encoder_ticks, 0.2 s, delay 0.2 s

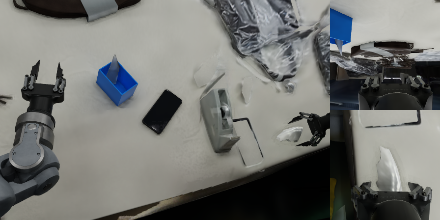R joints -13 30 -36 29 1 41 -76, 402 -647 18, -1 26 -97, 100 5 0, 89. L joints 19 -23 64 -114 111 21 49, 568 236 189, 96 -10 -26, 10 100 -2, 46. Camera 154 201 865, 37 -34 -87, -14 -94 31
1903,2394,1636,2381,2056,2514,1179,89,2262,1782,2772,757,3316,2282,2605,46

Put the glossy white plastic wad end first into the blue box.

1910,2391,1614,2382,2063,2514,1185,89,2262,1782,2772,757,3316,2282,2605,46
